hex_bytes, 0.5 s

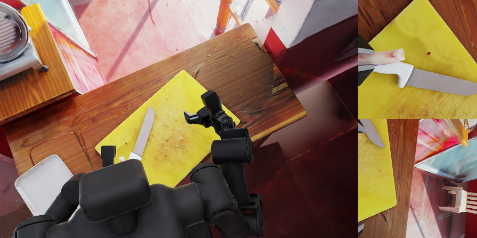R 63 1134 461, -49 56 67, 81 0 58, 107. L -227 1271 226, 10 91 39, 99 -10 -2, 15. Camera 1370, 0 94 33, 100 0 0

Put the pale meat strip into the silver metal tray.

80080080080080080000075952A7847C27EC86FE02
